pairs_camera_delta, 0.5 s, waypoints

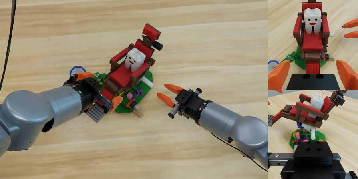R 81 5 643, -66 -39 64, 65 -73 21, 27. L -71 -4 573, 41 -21 89, 76 62 -20, 85. Camera 756, 0 -30 -95

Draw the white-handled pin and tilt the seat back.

R: position x=+8 y=+6 z=-6 rotation rx=-0.2 ry=+0.1 rz=+0.0 grip=+1 | L: position x=-5 y=+2 z=-9 rotation rx=+0.1 ry=+0.0 rz=-0.1 grip=+1
